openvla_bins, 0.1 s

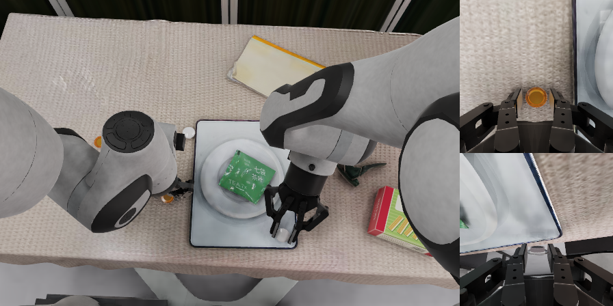R 111 160 781, -27 89 37, 93 34 -14, 27. L -137 87 827, 0 36 93, 99 11 -4, 36. Camera 825, 0 -36 -93

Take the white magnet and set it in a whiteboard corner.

128 128 128 128 128 128 116 128 128 128 128 128 128 85
